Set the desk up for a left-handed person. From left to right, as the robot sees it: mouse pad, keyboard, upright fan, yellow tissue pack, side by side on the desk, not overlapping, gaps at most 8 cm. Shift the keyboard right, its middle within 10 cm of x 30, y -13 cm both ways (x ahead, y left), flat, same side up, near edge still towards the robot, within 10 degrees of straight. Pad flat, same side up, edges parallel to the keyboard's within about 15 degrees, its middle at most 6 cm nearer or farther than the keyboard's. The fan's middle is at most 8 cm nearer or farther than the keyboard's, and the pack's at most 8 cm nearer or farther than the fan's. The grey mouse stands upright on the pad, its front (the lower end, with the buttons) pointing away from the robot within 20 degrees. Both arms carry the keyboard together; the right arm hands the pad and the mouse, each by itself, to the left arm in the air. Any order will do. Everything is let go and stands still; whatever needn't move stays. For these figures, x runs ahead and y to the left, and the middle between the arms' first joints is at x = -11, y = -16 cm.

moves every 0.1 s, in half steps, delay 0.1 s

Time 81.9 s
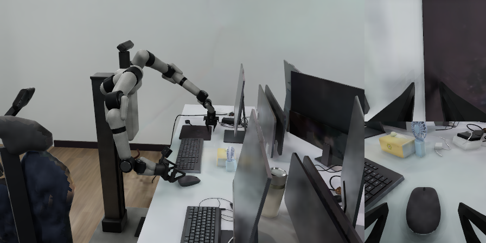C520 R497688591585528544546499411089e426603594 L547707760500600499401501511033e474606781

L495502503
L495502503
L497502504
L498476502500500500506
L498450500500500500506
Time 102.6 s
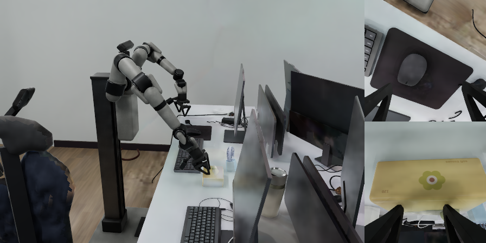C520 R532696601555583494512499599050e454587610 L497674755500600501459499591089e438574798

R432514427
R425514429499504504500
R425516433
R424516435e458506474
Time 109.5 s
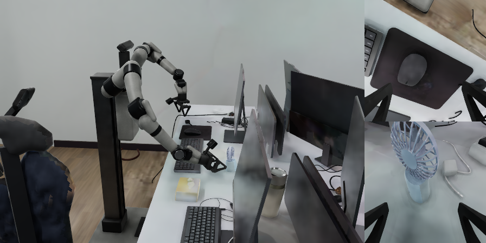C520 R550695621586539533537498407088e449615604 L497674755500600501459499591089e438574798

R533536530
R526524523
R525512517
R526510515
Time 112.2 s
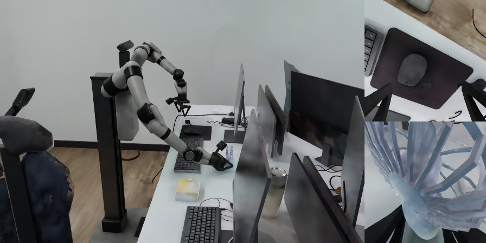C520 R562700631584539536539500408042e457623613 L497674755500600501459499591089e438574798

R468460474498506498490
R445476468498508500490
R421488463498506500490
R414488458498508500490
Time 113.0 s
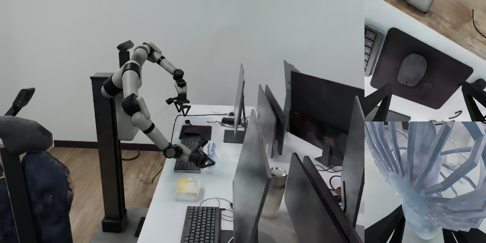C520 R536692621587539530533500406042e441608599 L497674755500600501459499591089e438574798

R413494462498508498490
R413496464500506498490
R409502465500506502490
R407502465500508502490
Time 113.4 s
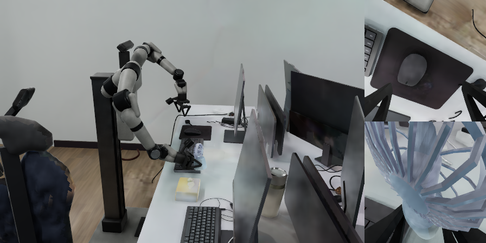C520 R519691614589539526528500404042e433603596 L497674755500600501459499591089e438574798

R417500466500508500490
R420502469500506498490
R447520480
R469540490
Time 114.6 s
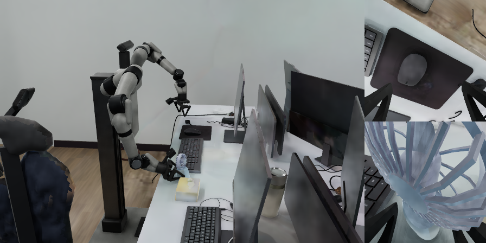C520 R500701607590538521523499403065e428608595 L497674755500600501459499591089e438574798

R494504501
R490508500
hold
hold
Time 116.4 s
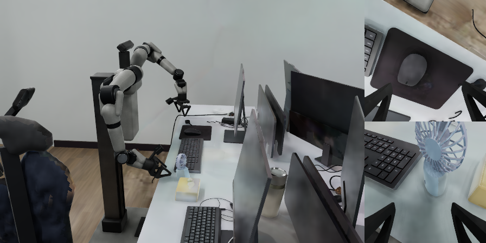C520 R481694605580550534539500408073e419593595 L497674755500600501459499591089e438574798

R479386482482466523512
R472404485483472525508
R481430492489480518507
R491448494492486509500
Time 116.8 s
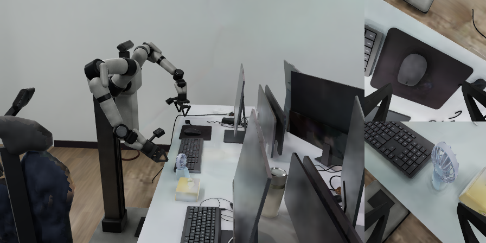C520 R475675602559568543559500419086e405570601 L497674755500600501459499591089e438574798

R498472500495492503500
R500490502
R502496502
R504498503
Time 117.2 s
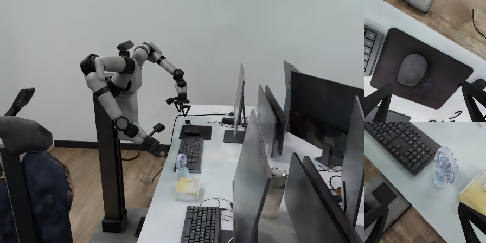C520 R474671602555571544563500422088e400566603 L497674755500600501459499591089e438574798

R504498503
R504496503
R502496502
hold
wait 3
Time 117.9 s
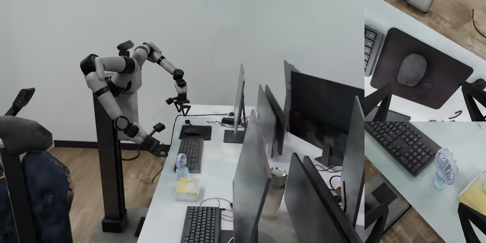C520 R474670603555571544563500423088e400566603 L497674755500600501459499591089e438574798

hold
hold
hold
hold
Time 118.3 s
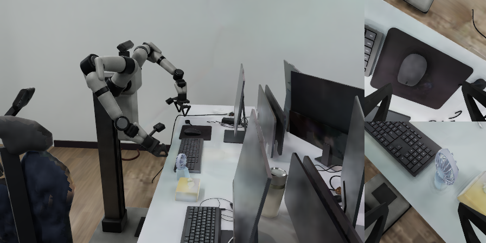C520 R474670603555571545563500423088e400566604 L497674755500600501459499591089e438574798

hold
hold
hold
hold
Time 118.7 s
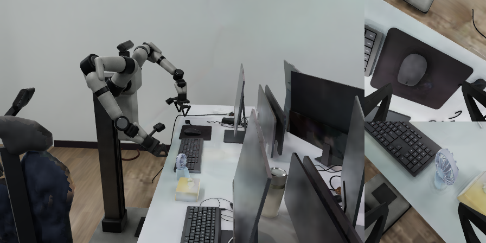C520 R474670603555571545563500423088e400566604 L497674755500600501459499591089e438574798

done
